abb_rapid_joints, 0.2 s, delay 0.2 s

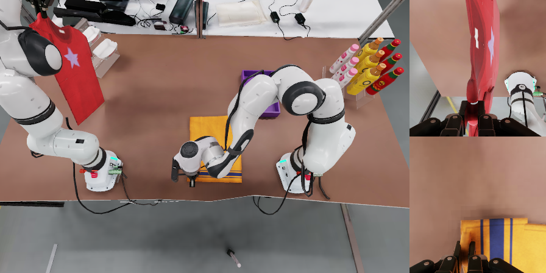R joints 43 39 50 -123 -35 146 26, -88 30 39, -17 2 -99, 99 3 -17, 11. L joints -8 16 9 -58 17 47 19, 461 611 555, -46 23 -86, -18 -97 -16, 11. Camera -245 -20 1088, 36 -1 -93, 1 -100 1
T_ROB_R: MoveAbsJ [43.4,39.1,49.9,-123.2,-35.1,145.7,26.3], vmax, fine, tool0;
T_ROB_R: g_MoveTo 11.5;
T_ROB_L: MoveAbsJ [-7.7,16.1,8.6,-57.8,16.8,47.0,18.8], vmax, fine, tool0;
T_ROB_L: g_MoveTo 11.3;

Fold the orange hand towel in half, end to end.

T_ROB_R: MoveAbsJ [18.4,22.4,70.2,-134.5,-23.0,145.4,16.8], vmax, fine, tool0;
T_ROB_R: g_MoveTo 0.2;
T_ROB_L: g_MoveTo 0.5;
